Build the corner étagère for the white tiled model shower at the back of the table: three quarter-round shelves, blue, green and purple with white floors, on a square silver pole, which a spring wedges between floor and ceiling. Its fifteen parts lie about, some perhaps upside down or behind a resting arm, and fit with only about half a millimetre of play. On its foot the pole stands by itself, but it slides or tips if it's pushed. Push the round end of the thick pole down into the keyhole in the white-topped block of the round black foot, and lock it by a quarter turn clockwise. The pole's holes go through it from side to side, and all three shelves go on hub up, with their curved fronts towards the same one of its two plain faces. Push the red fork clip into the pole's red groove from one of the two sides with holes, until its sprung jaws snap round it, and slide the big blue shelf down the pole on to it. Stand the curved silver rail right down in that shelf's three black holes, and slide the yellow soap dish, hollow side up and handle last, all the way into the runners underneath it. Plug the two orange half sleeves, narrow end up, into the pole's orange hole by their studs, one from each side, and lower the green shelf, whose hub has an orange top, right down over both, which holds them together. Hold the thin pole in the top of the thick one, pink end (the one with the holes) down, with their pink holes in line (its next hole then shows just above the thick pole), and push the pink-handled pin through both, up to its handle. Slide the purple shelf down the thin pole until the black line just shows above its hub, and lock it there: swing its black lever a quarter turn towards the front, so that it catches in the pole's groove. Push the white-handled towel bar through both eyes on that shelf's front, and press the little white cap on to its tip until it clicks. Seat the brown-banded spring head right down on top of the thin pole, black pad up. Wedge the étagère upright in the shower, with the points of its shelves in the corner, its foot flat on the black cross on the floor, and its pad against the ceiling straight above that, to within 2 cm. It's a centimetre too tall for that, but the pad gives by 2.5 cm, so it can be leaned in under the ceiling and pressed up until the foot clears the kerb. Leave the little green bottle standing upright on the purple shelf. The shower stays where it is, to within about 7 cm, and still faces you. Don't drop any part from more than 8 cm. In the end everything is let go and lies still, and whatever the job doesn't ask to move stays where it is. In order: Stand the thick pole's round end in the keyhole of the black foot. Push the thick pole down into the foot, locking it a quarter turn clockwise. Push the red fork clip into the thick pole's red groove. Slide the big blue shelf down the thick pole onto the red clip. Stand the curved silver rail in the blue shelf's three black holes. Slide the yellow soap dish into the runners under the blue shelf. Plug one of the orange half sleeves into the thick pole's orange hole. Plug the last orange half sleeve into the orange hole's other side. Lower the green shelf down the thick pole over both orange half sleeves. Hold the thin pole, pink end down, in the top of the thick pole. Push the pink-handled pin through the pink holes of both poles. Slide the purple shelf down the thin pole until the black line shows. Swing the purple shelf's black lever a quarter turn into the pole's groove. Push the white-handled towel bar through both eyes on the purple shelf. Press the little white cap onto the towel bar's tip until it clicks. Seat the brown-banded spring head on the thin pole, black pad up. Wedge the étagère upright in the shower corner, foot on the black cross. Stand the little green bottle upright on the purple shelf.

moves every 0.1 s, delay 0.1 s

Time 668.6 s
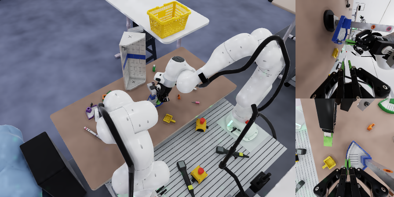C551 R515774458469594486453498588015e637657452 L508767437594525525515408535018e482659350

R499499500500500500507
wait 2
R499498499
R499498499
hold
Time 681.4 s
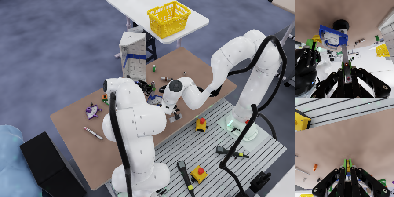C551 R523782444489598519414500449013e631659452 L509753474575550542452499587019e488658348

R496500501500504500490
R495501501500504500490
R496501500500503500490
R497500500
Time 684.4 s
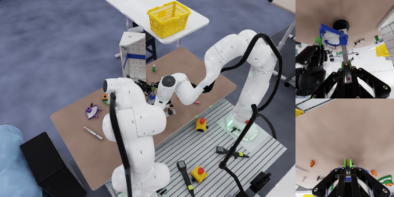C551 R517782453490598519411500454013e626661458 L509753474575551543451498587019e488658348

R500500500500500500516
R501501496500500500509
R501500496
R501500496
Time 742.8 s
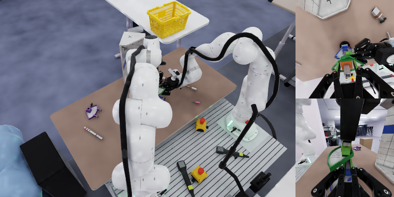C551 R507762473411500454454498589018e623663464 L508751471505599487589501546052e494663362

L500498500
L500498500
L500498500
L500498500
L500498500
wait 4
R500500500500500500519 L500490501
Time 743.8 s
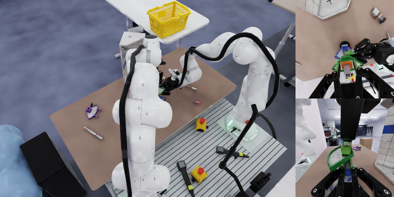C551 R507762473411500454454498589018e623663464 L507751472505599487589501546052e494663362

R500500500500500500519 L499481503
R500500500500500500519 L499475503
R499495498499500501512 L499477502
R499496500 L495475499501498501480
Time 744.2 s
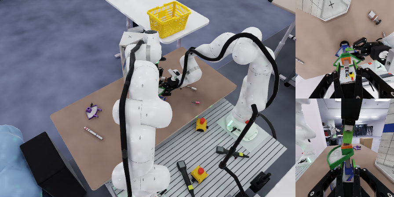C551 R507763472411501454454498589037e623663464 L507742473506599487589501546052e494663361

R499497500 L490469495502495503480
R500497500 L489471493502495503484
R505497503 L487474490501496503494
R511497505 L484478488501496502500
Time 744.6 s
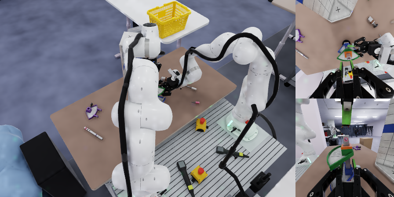C551 R508763473411501454454498589037e624663464 L503730470503599490586502551032e494661357

R515497507 L481474485502496502500
R510496504 L488482489502498502500
R508497504 L487488488501498502500
R510498504 L483489486501497502500
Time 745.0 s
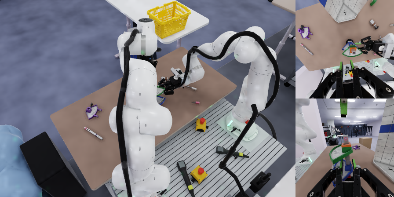C551 R512763475411501454454498589037e626662465 L497721465501600492584503555032e493659350

R515497507 L476480480501496502500
R511496505 L485485485
R509496504 L486493486501499502500
R510498504 L480496484501497502500
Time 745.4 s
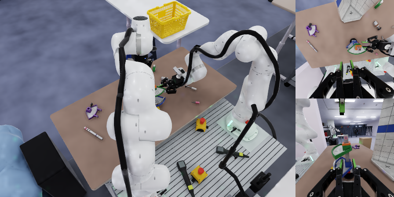C551 R516763477411501454454498589037e628661466 L490715459500600493581504558032e492657343

R515497507 L472488476503496502500
R511496505 L482491484502498501500
R509497504 L485500485501498502500
R511498504 L480504484501497502500
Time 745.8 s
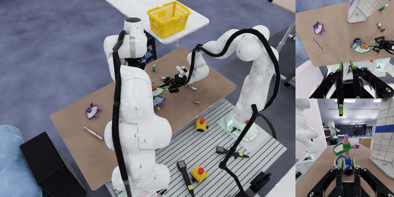C551 R521763479411501454454498589037e630661466 L482712451498600495579504562032e491656334

R515498508 L472500476502497502500
R511496505 L482498482
R509496504 L485505486501498502500
R510497504 L480511485501497502500
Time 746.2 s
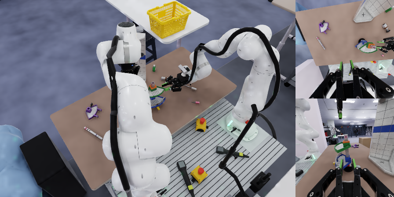C551 R525763482411501454454498589037e632660467 L473712443497600497576504565032e491655326

R515497508 L472511477502497502500
R511497504 L482505483502498502500
R504497500 L486510486502498502500
R499498498 L482516486501498502500
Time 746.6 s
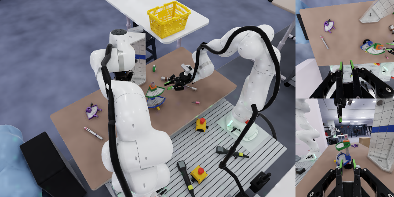C551 R529763484411501454454498589037e634660468 L465715436495600499574504568032e491656319

R499498500 L475520479502497502500
R499498500 L484511485
R499498500 L488513488502499502500
R499498500 L483519486501498502500
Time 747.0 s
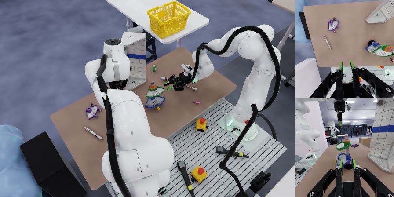C551 R529763484411501454454498589037e634660468 L458721429494600500571504570032e492657312

R499498500 L477525481502497502500
R499498500 L485515487
L488515490502499501500
L485521488501498502500
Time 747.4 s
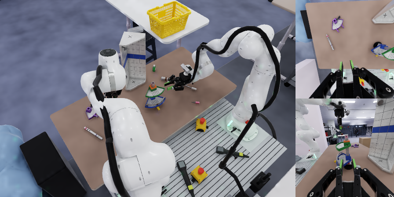C551 R529763484411501454454498589037e634660468 L451728423493600502569503572032e493658307

L479529483501497502500
L488517488
L489515491502499501500
L486521489502498502500
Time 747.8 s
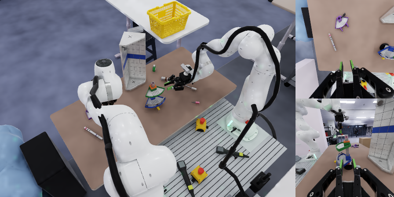C551 R529762484411501454454498589037e634660468 L445737418492600503567503574032e494659304

L482532484502498502500
L489520490
L490517493501499502500
L487522490501498502500
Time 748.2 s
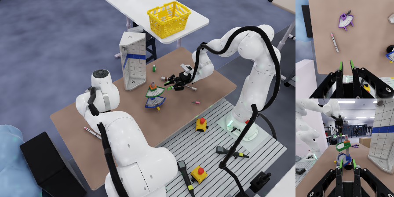C551 R529762484411501454454498589037e634660468 L440746414490599505565503576032e495659303

L484533486502497501500
L489521492
L490518494501499502500
L489524492501498502500
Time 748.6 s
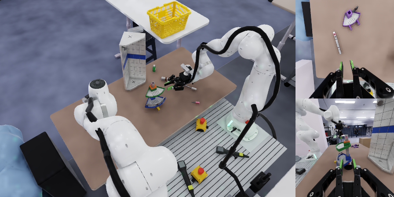C551 R529762484411501454454498589037e634660468 L435756409490599506563502578032e495659303

L486535489502497502500
L490522493
L492518496501498502500
L492520496501497502500
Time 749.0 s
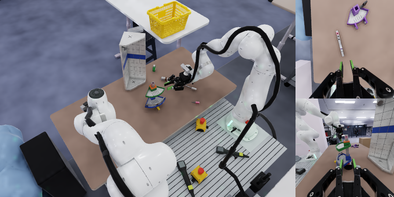C551 R529762484411501454454498589037e634660468 L431766406488599508560501580032e495658305

L491526494501498502500
L493520496501499501500
L494512498501499501500
L496511499
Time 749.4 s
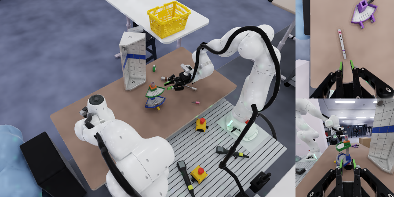C551 R529762484411501454454498589037e634660468 L428775404487599509557500582032e494657309

L498511499501499501500
L498509500
L497508500
L497508500500499501500
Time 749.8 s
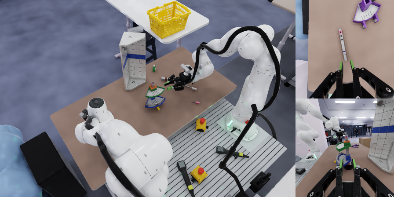C551 R529762484411501454454498589037e634660468 L428778404487599509557500582032e493657311

L498508500
L498507500
L499504500
L499502500
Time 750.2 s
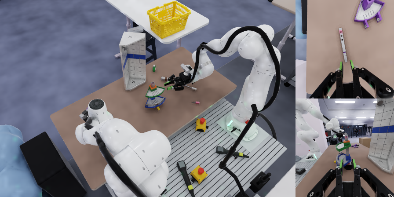C551 R529762484411501454454498589037e634660468 L427781404487599509556500583032e492656313

hold
hold
R501500498500499500500e500500500
R501500493500496498500e503499499
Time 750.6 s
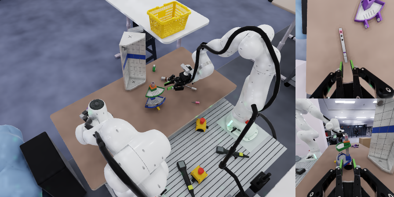C551 R529762484411501454454498589037e635659467 L427781404486599509556500583032e492656314

R503500485500493495500e507497497
R503500481500491491500e512496494
R505499477501489488500e516495492
R507500476503487486500e517494491
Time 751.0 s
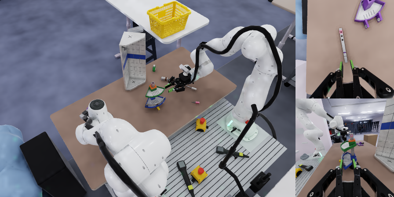C551 R531762475418510443443504582037e639658465 L427781404486599509556500583032e492656314

R509500478505487485500e519495490
R511501482508488484500e521495489
R511500488511490483500e524495487
R509496496514492483500e526496486
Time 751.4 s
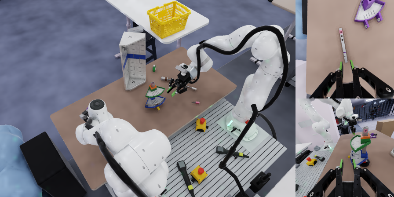C551 R535763467435535433431510572037e648656460 L427781404486599509556500583032e492656314

R507492505517495484500e527497486
R504487513520498486500e528498485
R499480518522501489500e529500485
R495472522523503493500e529501485
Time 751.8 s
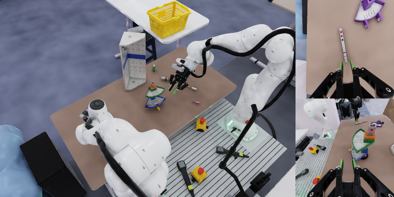C551 R537757472447564445430503572037e660655454 L427781404486599509556500583032e492656314

R491464525524506496500e528502485
R488456524523508500500e527504485
R486449520522508503500e526505486
R487446517520508506500e524505487
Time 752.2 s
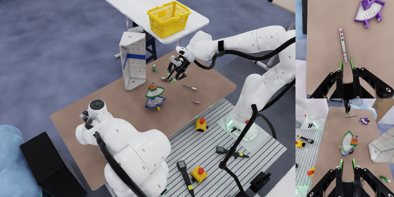C551 R531738482442578476438477575037e671657448 L427781404486599509556500583032e492656314

R488444512518508508500e521506488
R489446506515507509500e519506489
R491452503512505509500e515505491
R493460501510504508500e511504494
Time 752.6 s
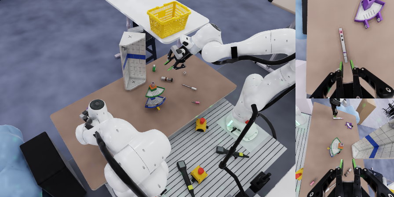C551 R527714485430572500450452572037e680659443 L427781404486599509556500583032e492656314

R496471500507503506500e508503496
R498483498504502503500e505502498
R499495500e501500500
hold
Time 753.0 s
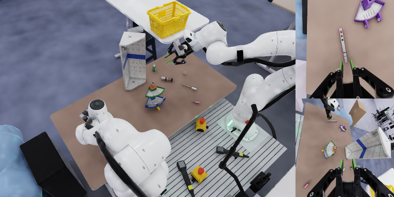C551 R526706485426567507455444570037e683660441 L427781404486599509556500583032e492656314

hold
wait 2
R499512500
R499523500
R499531500
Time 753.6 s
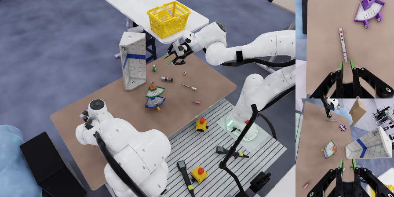C551 R526711485427568507455445570037e682660442 L427781404486599509556500583032e492656314

R499529500
R500527499
R500527499
R500516500
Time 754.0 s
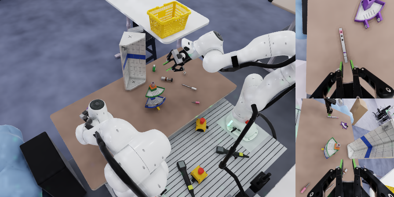C551 R526723485427568507455445570037e679658445 L427781404486599509556500583032e492656314

R500514500
R500514499
R500519499
R499510500
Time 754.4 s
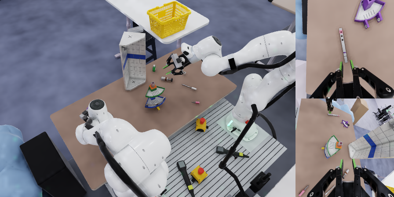C551 R526730485427568507455444570037e677658447 L427781404486599509556500583032e492656314

R500506500
R500507499
R500510499
R499509500
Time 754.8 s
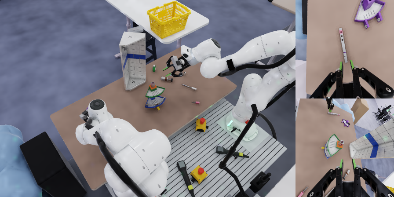C551 R525733485427568507455444570037e676657448 L427781404486599509556500583032e492656314

R500507500
R500507500
R500507499
R500505500
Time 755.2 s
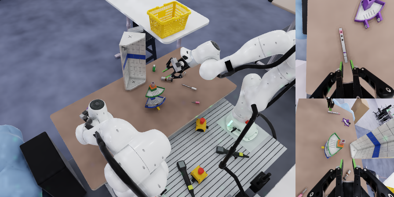C551 R525735485427568507455444570037e674657450 L427781404486599509556500583032e492656314

hold
hold
hold
hold
hold
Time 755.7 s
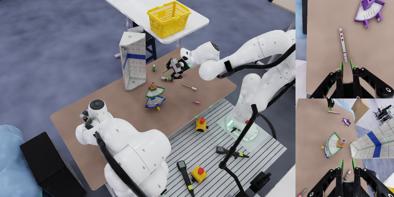C551 R525736485427568507455444570037e674657450 L427781404486599509556500583032e492656314

hold
L499505500
L498511501
L498514501
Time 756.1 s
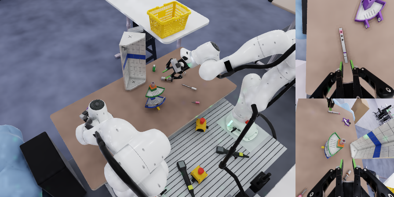C551 R525736485427568507455444570037e674657450 L427783404486599509556500583032e492656315

L498511501
L498507500501500501500
L499503500
L500505500
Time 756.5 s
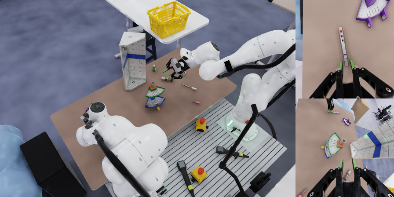C551 R525736485427568507455444570037e674657450 L426787404485598510556500583032e490656320

L499505501
L498507501
L498507501
L499503501500499500468
